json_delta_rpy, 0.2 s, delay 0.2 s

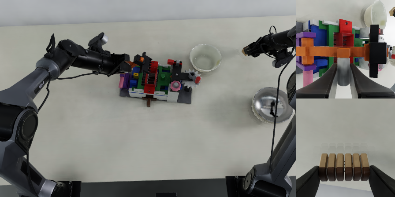R 526 -419 61, 43 23 -87, -46 89 1, 64. L 385 82 161, 20 -66 -73, -11 -75 65, 15. Camera -17 -1 830, 40 1 -92, -2 -100 -2

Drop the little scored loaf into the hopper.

{"right": {"position": {"x": -20.4, "y": 46.3, "z": 23.3}, "rotation": {"roll": 0.2, "pitch": 0.6, "yaw": 8.3}, "grip": 0.60}, "left": {"grip": 0.00}}
